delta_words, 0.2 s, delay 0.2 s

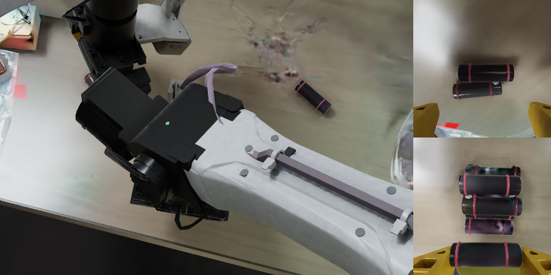R 3 645 216, 4 98 20, 99 -1 -16, 50. L -100 649 371, -15 99 -8, 43 -1 -90, 75. Camera 703, 4 92 40, 100 -4 0

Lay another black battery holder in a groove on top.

R right 3 down 6 away 6 tipaway 2 cw 3 tipright 1 close 10 L right 8 up 4 away 3 tipaway 1 cw 1 tipright 1 close 1
